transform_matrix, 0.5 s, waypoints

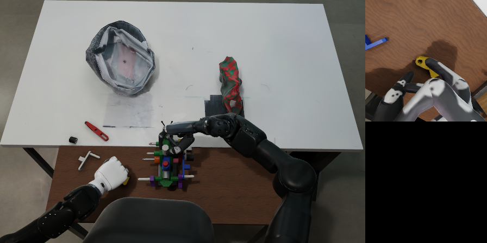R 441 31 172, -73 64 -25, 66 75 1, 18, tips -74 91 151, -80 133 160, -83 101 130, -110 121 131, -96 103 84. L 391 197 52, 2 -4 -100, 67 -74 4, 42, tips 65 92 156, 70 153 161, 74 111 130, 101 133 132, 88 112 84. Camera 28 -40 1102, 49 2 -87, 5 -100 1
right matrix: -0.194 0.656 -0.730 0.441 0.152 0.755 0.638 0.031 0.969 0.013 -0.247 0.172; gripper: 0.018; thumb: -0.074 0.091 0.151; index: -0.080 0.133 0.160; middle: -0.083 0.101 0.130; ring: -0.110 0.121 0.131; little: -0.096 0.103 0.084
left matrix: 0.741 0.671 0.017 0.391 0.671 -0.741 -0.039 0.197 -0.014 0.040 -0.999 0.052; gripper: 0.042; thumb: 0.065 0.092 0.156; index: 0.070 0.153 0.161; middle: 0.074 0.111 0.130; ring: 0.101 0.133 0.132; little: 0.088 0.112 0.084

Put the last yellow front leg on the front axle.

right matrix: -0.188 0.665 -0.723 0.442 0.166 0.747 0.644 0.030 0.968 0.001 -0.251 0.169; gripper: 0.000
left matrix: 0.748 0.664 0.018 0.391 0.664 -0.748 -0.016 0.199 0.003 0.024 -1.000 0.045; gripper: 0.048
